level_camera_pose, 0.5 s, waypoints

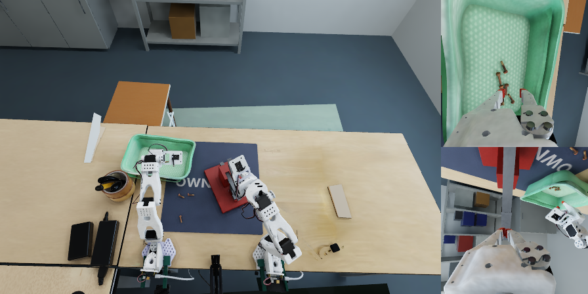R 55 671 305, -42 52 74, -86 2 -50, 0. L -216 780 431, -5 86 51, 0 -51 86, 20. Camera 871, 2 85 52, 100 -2 0
R514668326458552574414502450000 L446695358495586551500449586020

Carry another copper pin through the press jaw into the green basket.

L459687342503587549513451586020
